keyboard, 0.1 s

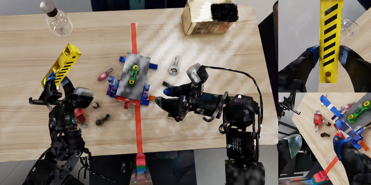R 65 524 109, -85 45 26, 51 63 58, 48. L -220 517 162, -26 11 96, 54 84 5, 28. Camera 750, 1 98 22, 100 -1 0

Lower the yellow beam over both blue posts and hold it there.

R> a8 r4 s1 i2 q3 l1 x1 L> d13 f4 s8 i1 e4 j2 x28
